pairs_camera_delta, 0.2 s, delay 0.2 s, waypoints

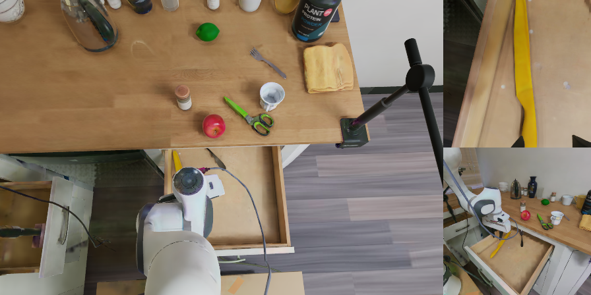R -98 186 966, -7 32 95, 96 -24 15, 45. Camera 1456, 2 -30 -95

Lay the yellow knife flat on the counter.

position x=-5 y=+12 z=+17 rotation rx=+0.3 ry=-0.8 rz=-1.0 grip=-1
